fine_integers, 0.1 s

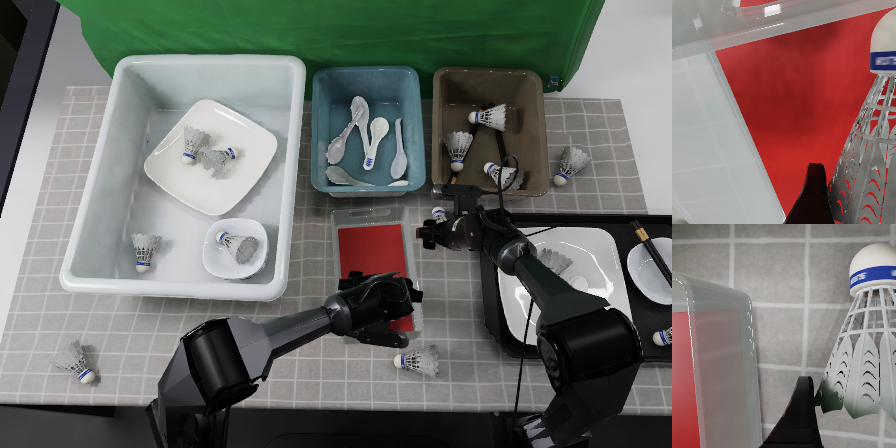R 363 -166 44, 29 17 -94, 2 -98 -17, 62. L 250 -34 65, 32 5 -95, 12 99 9, 60. Camera -16 -5 1016, 38 5 -92, 2 -100 -4
36257,-16607,4365,-29316,21,-4447,6160,25010,-3413,6542,1935,28090,1044,5986

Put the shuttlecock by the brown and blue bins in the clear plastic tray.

35726,-17239,9196,-29295,-476,-5096,5890,24904,-3246,5682,2283,28048,1521,5784
